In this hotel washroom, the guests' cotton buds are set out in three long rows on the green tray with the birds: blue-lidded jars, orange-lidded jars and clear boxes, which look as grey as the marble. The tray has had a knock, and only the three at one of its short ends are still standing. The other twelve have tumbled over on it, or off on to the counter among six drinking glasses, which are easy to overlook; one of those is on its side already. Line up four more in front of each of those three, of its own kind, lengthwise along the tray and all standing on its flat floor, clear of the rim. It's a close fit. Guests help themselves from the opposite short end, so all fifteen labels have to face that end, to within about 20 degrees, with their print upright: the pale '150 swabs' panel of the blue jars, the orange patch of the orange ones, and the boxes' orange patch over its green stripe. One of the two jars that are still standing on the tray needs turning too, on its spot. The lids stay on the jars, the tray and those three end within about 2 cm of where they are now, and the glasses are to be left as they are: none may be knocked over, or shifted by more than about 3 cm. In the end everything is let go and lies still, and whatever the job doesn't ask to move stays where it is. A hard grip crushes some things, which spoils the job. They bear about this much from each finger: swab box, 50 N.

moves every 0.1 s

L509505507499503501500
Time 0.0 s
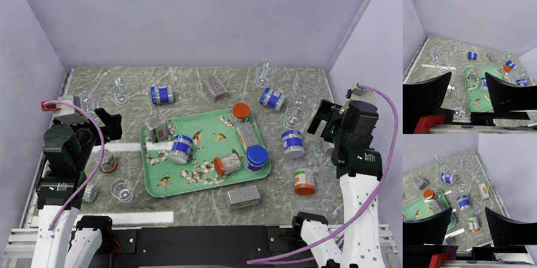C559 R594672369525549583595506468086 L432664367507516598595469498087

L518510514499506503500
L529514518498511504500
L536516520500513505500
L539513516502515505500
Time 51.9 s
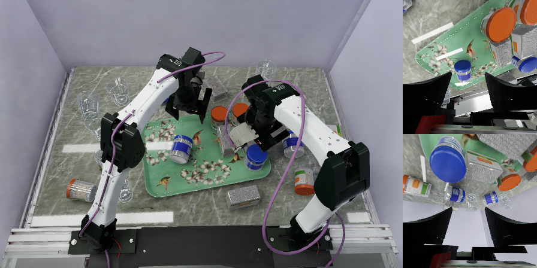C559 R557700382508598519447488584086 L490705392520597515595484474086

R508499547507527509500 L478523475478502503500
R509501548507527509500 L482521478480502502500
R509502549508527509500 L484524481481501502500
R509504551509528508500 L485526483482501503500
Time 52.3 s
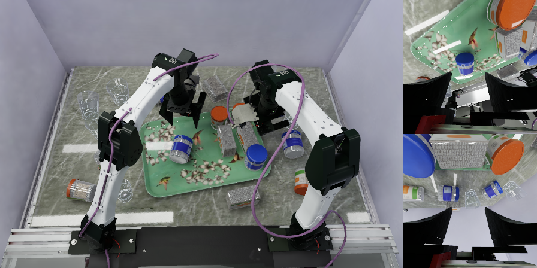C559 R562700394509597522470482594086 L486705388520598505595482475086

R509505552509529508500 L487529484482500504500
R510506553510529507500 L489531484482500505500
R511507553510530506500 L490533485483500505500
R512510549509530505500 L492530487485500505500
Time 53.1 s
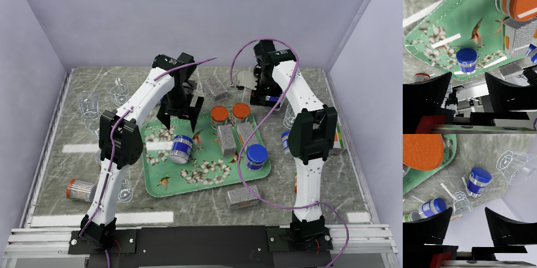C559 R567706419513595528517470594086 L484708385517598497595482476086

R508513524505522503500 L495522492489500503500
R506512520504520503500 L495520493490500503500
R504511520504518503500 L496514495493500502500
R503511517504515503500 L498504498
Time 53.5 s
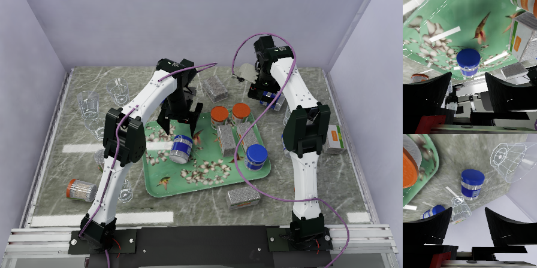C559 R568709426515594530534467588086 L483715383514598488596483478086

R503511514504513503500 L500497499
R503509511503511502500 L501496500
R503508510503509502500 L501496501
R502509510502507502500 L501496501
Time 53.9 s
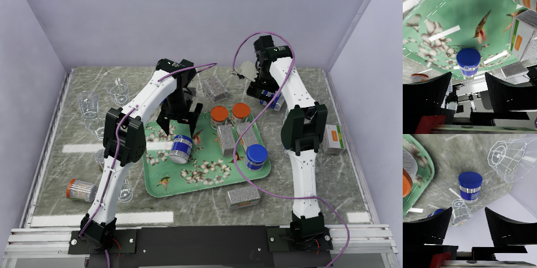C559 R569711427515594530541467585086 L482715383515598487596483478086

R502510508502506501500 L501496501
R502511509501505501500 L501496501
R501512509501505501500 L501496501
R501510509502504501500 L501496501
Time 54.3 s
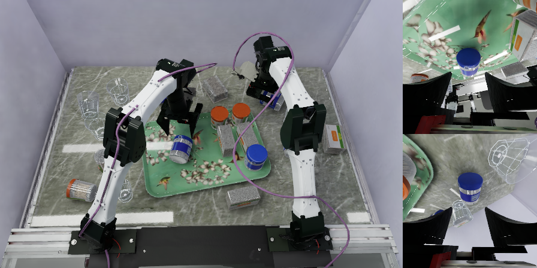C559 R569713428515595529543468584086 L482715383515598487596483478086

R501508507502504501500 L501497501
R501505507502504501500 L501497501
R501505507502504501500 L500497501
R501505507502503501500 L501497501
R501505507502503501500 L500497501
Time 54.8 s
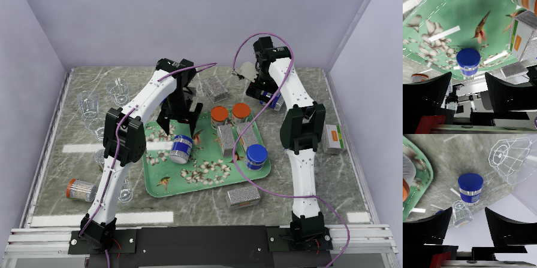C559 R569714428515595528544468584086 L483714383515598487596482478086

R501504507502503501500 L500498500
R501503506502502501500
R500500505
R499498504
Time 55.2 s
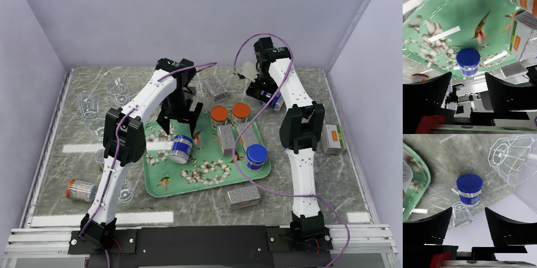C559 R569715429516595528546468583086 L483714383515598488596482477086

R499498503
R499498502
hold
hold
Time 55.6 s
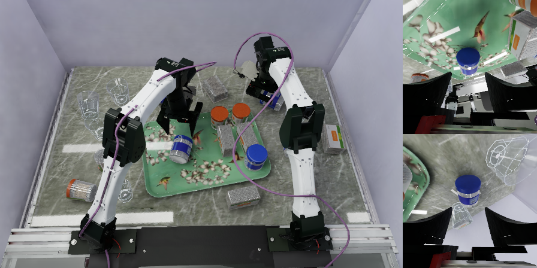C559 R569715430515594530546467582086 L483713383515598488596482477086

L500502500
hold
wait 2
R502513499498500499500 L504507503502500499500
R504526498497500499500 L507512505504500498500
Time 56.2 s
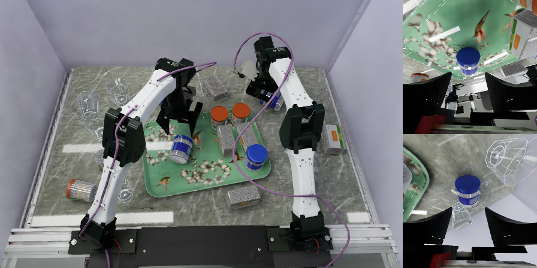C559 R569716430515594530546467582086 L482714383515598488596482477086

R505532500497500499500 L508518503503500498500
R505532502497499499500 L510519503504499498500
R505522509 L511518503504500498500
R504521511501499500500 L512517503504500498500
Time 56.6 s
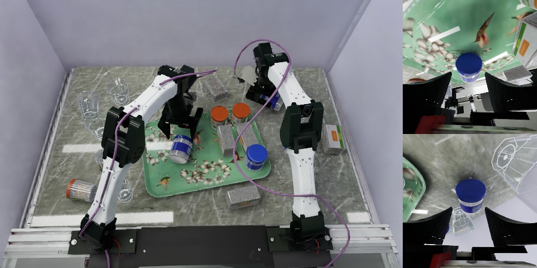C559 R570723431516595528547468582086 L483721382515598488596482477086

R503523509500499500500 L510516503503499498500
R503521507 L508516504503499499500
R502517505 L506512503
R502515503499498500500 L505510503
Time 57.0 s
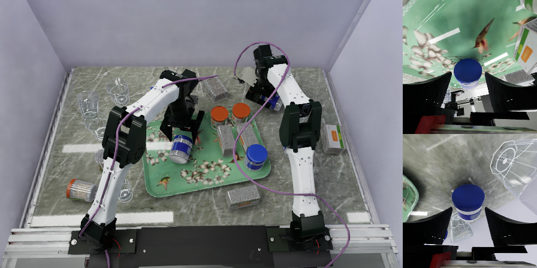C559 R571727433516594529547467582086 L484725383516598489596482477086

R502513502 L504510502
R502511503 L503511500
R502509502499499500500 L502510499499499500500
R502507501 L502509497498499501500
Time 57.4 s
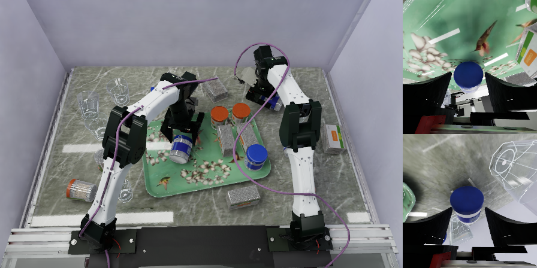C559 R571728434516594530547466581086 L484728383516598489596482477086

R501507500 L502507498
R501505500 L501507498
R501504500 L500507498
R501504500 L500507498
R501504500 L500507498
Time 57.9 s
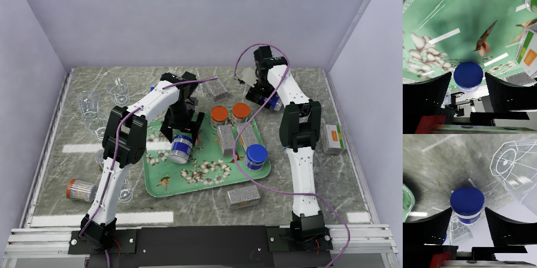C559 R572728434516594530547466581086 L484728383516598489596482477086

R501504500500499500460 L500507498498499501460
R500504500500499500460 L500507498498499501460
R500504500500499500460 L500507498498499501460
R500504499499499500460 L499507498499499502460
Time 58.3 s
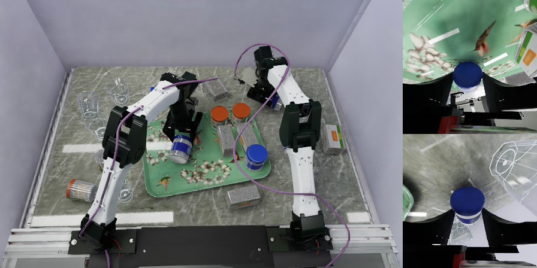C559 R572728434516594530547466582067 L485728383516598489596481477071

R500504499499500500460 L499507498499499502460
R500504499499500500460 L499507498499500502460
R500504499 L499507498
R500504499 L499507498
R500503499 L499507498
R500503499 L499506498
R500503499 L499506498
R500503499 L499506498
R500503499 L499506498
R500503499 L499506498
R500503499 L499506498
R500503499 L499506498
R500503499 L499506498
R500503499 L499506498
R500503499 L500506498
R500503499 L500506498
R500503499 L500491499
R500503499 L500475500500500500490
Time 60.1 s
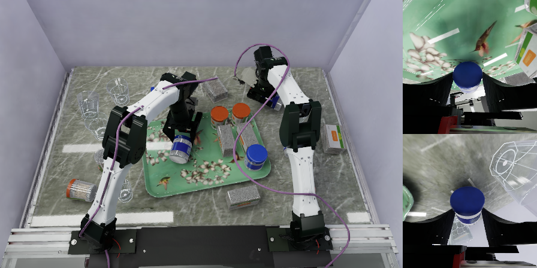C559 R572728434516594530546466582067 L485728383516598489596482478071

R500503499 L501466501506500501490
R500503500 L501459502512499501490
R500503499 L507456497519499500490
R500503499 L515447495526499497490
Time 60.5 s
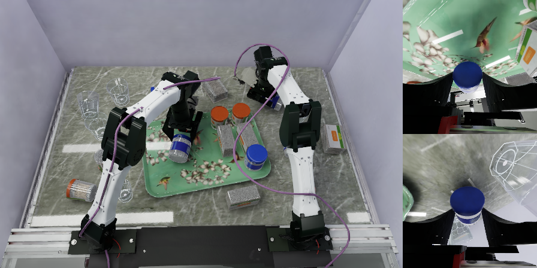C559 R572728434516594530546466582067 L484724381511599495597488477071

R500503499 L523441496532498494490
R500503499 L529442500535498491490
R500503499 L530448502535497490490
R500503499 L529453503534496490490
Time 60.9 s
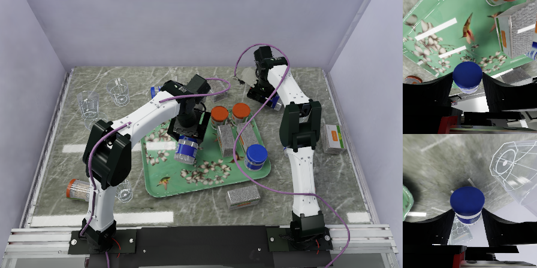C559 R572728434516594530546466582067 L491712375515597521596492472071

R500503499 L529454504534495490490
R500503499 L530452504535495490490
R500503499 L531450503536494489490
R500503499 L531448503537494488490
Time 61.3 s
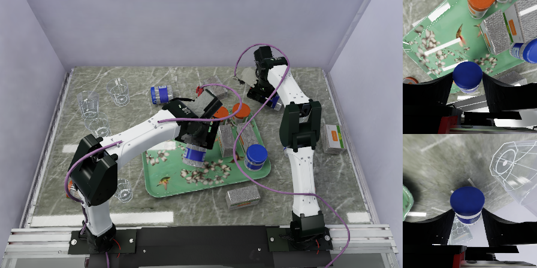C559 R572728434516594530546466582067 L499706370518588545595497470071

R500503499 L529448503537494487490
R500503499 L528448503537494486490
R500503499 L528449503537493485490
R500503499 L529450502537493485490
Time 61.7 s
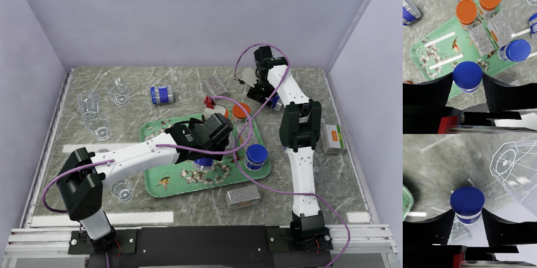C559 R572728434516594530546466582067 L507700365522571567595501468071

R500503499 L529453501537493485490
R500503499 L529455501537493485490
R500503499 L528466501535492485490
R500503499 L528474501534492486490
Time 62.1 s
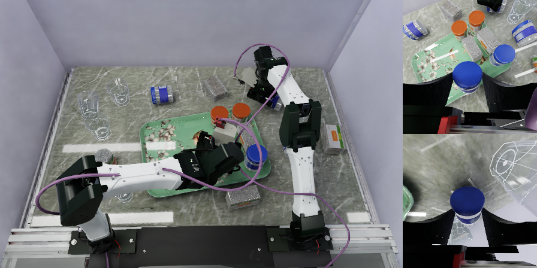C559 R572728434516594530546466582067 L515699359525549583595505468071

R500503499 L527485502532492486490
R500503499 L527496502530491487490
R500503499 L525504505525492487490
R500503499 L525503508522493486490
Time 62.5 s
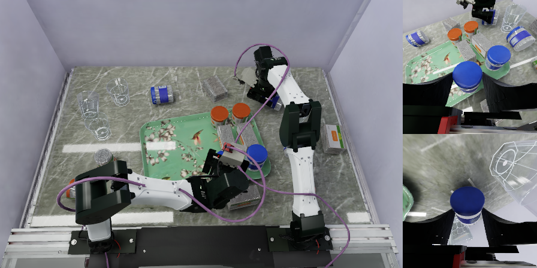C559 R572728434516594530546466582067 L522708357525528593595510471071

R500503499 L519488510516495484490
R500503499 L514475510512496484490
R500503499 L509468507508497486490
R500503499 L507469506506497489490
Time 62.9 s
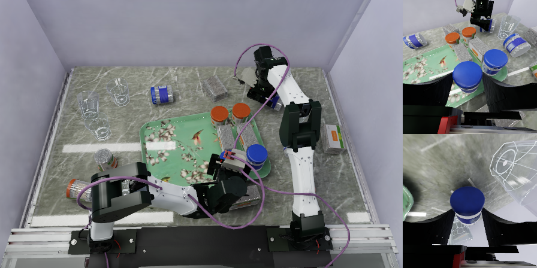C559 R572728434516594530546466582067 L525709358526518595596506473071

R500503499 L505476505505497492490
R500503499 L504478504504497494490
R500503499 L504488504503498494490
R500503499 L505499504502499495490
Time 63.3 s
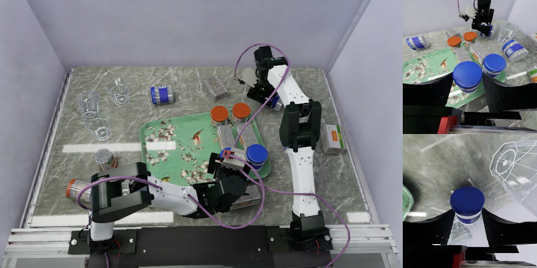C559 R572728434516594530546466582067 L525707359524515596597504475071

R500503499 L509506507501500496490
R500503499 L510514510500501497490
R500503499 L508515510
R500503499 L509512509
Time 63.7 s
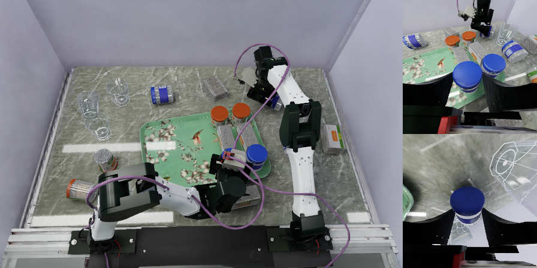C559 R572728434516594530546466582067 L526709360524513596597501475071

R500503499 L510508509500501498490
R500503499 L511508508
R500503499 L511511506
R500503499 L508510505
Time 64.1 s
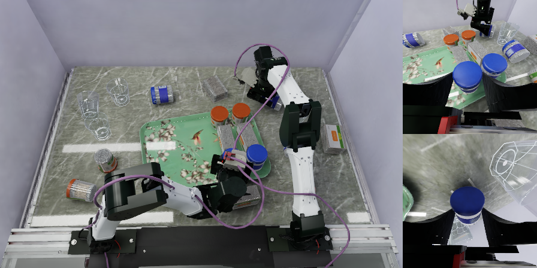C559 R572728434516594530546466582067 L527712361524512596597501476071

R500503499 L507508504
R500503499 L506508503499501500490
R500503499 L505509503
R500503499 L505509503
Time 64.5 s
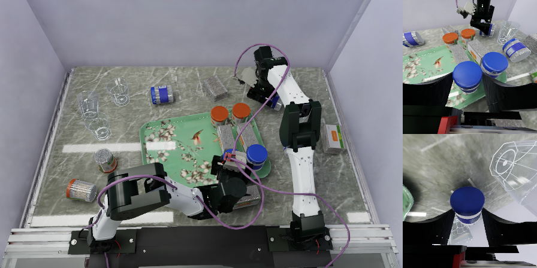C559 R572728434516594530546466582067 L528714361524512596597501476071

R500503499 L505507503
R500503499 L505504503
R500503499 L505503503
R500503500 L505503503
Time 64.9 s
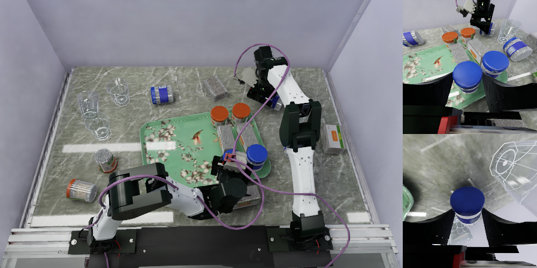C559 R572728434516594530546466582067 L528714362524512596597501476071

R500503499 L504503503
R500503499 L503503502
R500503499 L502502501
R500503499
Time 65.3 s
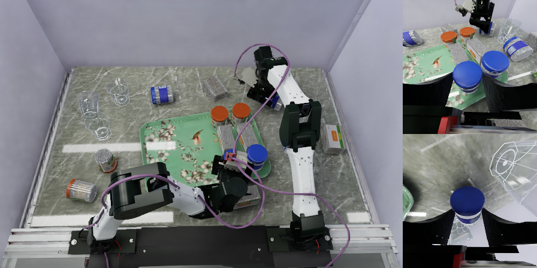C559 R572728434516594530546466582067 L529715362524513596597501475071

R500503499
R500503499
R500503499
R500503499
